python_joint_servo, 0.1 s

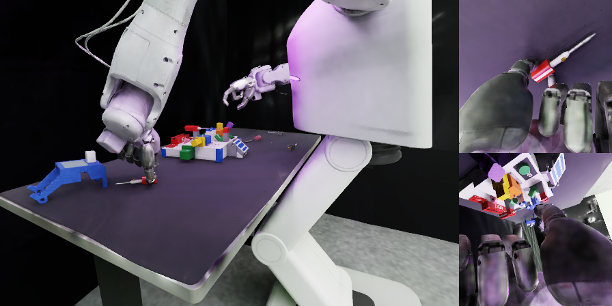R joints 58 -60 21 101 -106 1 12, 443 -114 176, 2 57 -82, -90 -35 -26, 36, tips -41 -72 200, -38 -116 199, -18 -75 99, 1 -78 90, 19 -87 80. L joints 110 -42 -81 71 -101 -38 13, 444 362 11, 9 10 -99, 74 -67 0, 31, tips -44 77 197, -43 117 198, -17 75 101, 3 76 93, 21 82 84. Camera -30 775 243, 47 -85 -26, -88 -48 0
right.servo_j([1.012, -1.054, 0.360, 1.756, -1.846, 0.009, 0.214])
right.gripper.move(0.036)
right.move_thumb(-0.041, -0.072, 0.200)
right.move_index(-0.038, -0.116, 0.199)
right.move_middle(-0.018, -0.075, 0.099)
right.move_ring(0.001, -0.078, 0.090)
right.move_little(0.019, -0.087, 0.080)
left.servo_j([1.920, -0.726, -1.407, 1.245, -1.762, -0.665, 0.235])
left.gripper.move(0.031)
left.move_thumb(-0.044, 0.077, 0.197)
left.move_index(-0.043, 0.117, 0.198)
left.move_middle(-0.017, 0.075, 0.101)
left.move_ring(0.003, 0.076, 0.093)
left.move_little(0.021, 0.082, 0.084)

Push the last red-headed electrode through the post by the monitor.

right.gripper.move(0.038)
right.move_thumb(-0.040, -0.073, 0.200)
right.move_index(-0.037, -0.115, 0.199)
left.servo_j([1.920, -0.730, -1.405, 1.245, -1.765, -0.665, 0.235])
left.gripper.move(0.006)
left.move_thumb(-0.041, 0.084, 0.194)
left.move_index(-0.040, 0.108, 0.195)
